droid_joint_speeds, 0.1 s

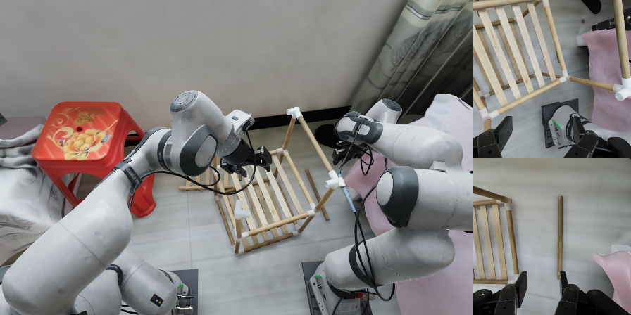R joints 5 -2 -21 -139 12 132 -34, 447 -427 327, -3 19 -98, 16 -97 -19, 42. L joints -35 -34 -5 -135 -30 114 -26, 273 -31 613, -5 -49 -87, -7 -87 49, 75. Camera -110 50 1338, 52 -3 -86, -6 -100 -1

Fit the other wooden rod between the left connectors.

[0.04, 0.32, 0.06, -0.05, 0.17, 0.36, -0.09, 0.53, -0.02, -0.30, 0.11, -0.22, -0.04, -0.11, 0.15, 0.17]
